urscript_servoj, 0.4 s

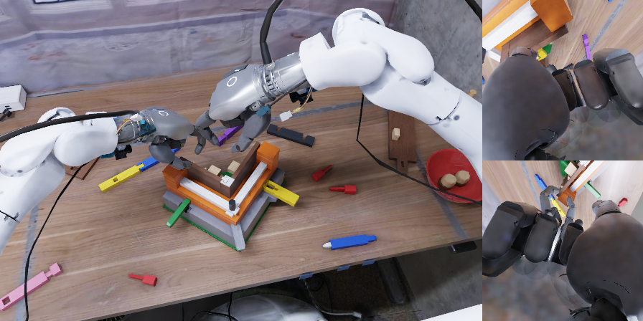R joints -7 -45 -40 -121 -13 6 63, 460 26 324, -2 12 -99, -66 -75 -8, 24, tips -31 -141 247, -30 -175 249, -8 -135 151, 11 -139 143, 32 -146 135. L joints 13 55 48 -96 19 -27 -39, 541 88 188, -12 -25 -96, 79 -61 6, 26, tips -21 149 240, -20 182 239, 0 141 147, 18 144 139, 35 150 128. Camera 48 86 883, 55 -12 -83, -21 -98 0
servoj([-0.1236, -0.7868, -0.6969, -2.1042, -0.2230, 0.1098, 1.0967]) # right
rq_move(190) # right
set_thumb([-0.031, -0.141, 0.247]) # right
set_index([-0.030, -0.175, 0.249]) # right
set_middle([-0.008, -0.135, 0.151]) # right
set_ring([0.011, -0.139, 0.143]) # right
set_little([0.032, -0.146, 0.135]) # right
servoj([0.2270, 0.9588, 0.8363, -1.6728, 0.3249, -0.4663, -0.6727]) # left
rq_move(185) # left
set_thumb([-0.021, 0.149, 0.240]) # left
set_index([-0.020, 0.182, 0.239]) # left
set_middle([0.000, 0.141, 0.147]) # left
set_ring([0.018, 0.144, 0.139]) # left
set_little([0.035, 0.150, 0.128]) # left

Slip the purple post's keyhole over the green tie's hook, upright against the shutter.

servoj([0.0308, -0.7373, -0.8195, -2.0210, -0.3281, 0.0466, 1.1251]) # right
rq_move(189) # right
rq_move(177) # left
set_index([-0.020, 0.181, 0.239]) # left
set_ring([0.018, 0.145, 0.138]) # left
